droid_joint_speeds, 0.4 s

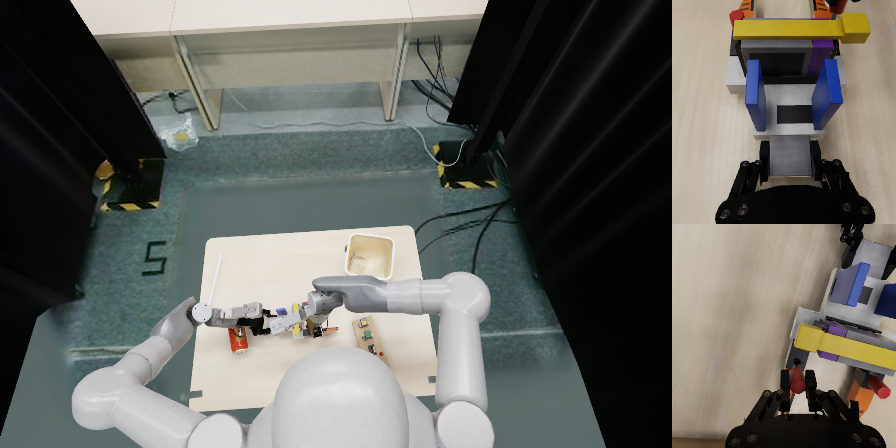R joints 81 13 -105 -94 42 51 38, 309 80 90, -9 25 -96, 96 28 -1, 14. L joints -72 61 120 -79 -49 -23 -46, 351 213 27, 2 -77 -64, -100 -2 1, 36. Camera 48 -8 1299, 46 -1 -89, -6 -100 -2

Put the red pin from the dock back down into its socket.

[0.01, -0.01, -0.03, 0.00, 0.05, -0.01, -0.05, 1.00, 0.00, 0.00, 0.00, 0.00, 0.00, 0.00, 0.00, 1.00]
